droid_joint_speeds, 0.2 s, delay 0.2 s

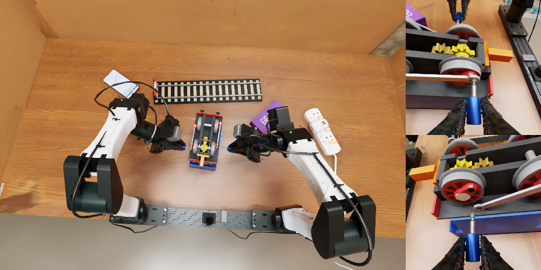R joints 12 81 49 -42 -53 -59, 232 -67 144, -2 81 -58, 98 -11 -19, 11. L joints -1 95 63 -76 55 99, 227 108 162, -19 -82 -54, -98 11 18, 12. Camera 28 31 901, 31 1 -95, 5 -100 1

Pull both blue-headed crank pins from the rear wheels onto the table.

[-0.01, 0.02, 0.00, 0.00, 0.00, -0.04, 1.00, 0.01, 0.00, 0.00, 0.00, 0.00, 0.01, 1.00]
